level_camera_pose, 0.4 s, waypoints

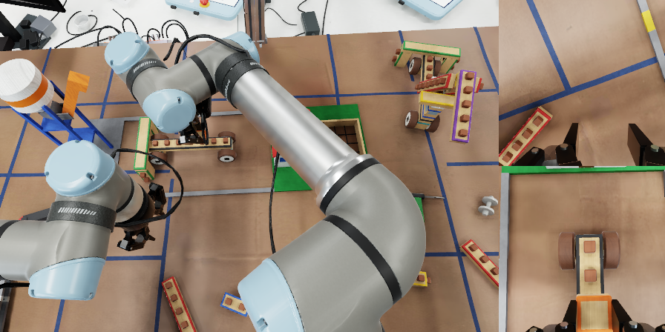R -169 726 417, 22 97 1, 3 0 -100, 31. L -240 679 165, 0 100 0, 36 0 93, 47. Camera 828, -5 91 41, 100 5 0
R458682354522597501503500400031 L440670291500600500536500593047

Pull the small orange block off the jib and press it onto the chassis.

R458683354523597501503500400000
